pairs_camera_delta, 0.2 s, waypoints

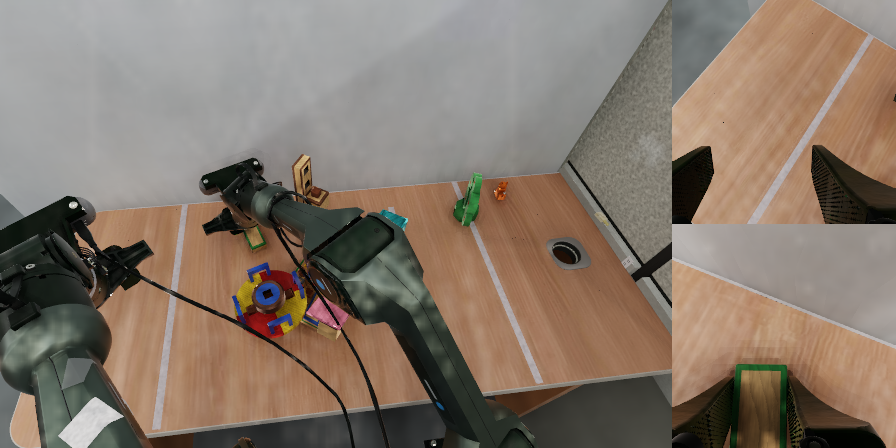R -188 -9 807, -25 17 95, 87 -39 30, 31. L -316 86 507, -35 19 92, 74 -54 39, 63. Camera 657, 0 -60 -80

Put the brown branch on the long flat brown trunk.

R: position x=+1 y=-17 z=-25 rotation rx=-0.1 ry=+0.1 rz=-0.4 grip=-31 | L: position x=+0 y=+0 z=+0 rotation rx=+0.0 ry=+0.1 rz=-0.1 grip=-2
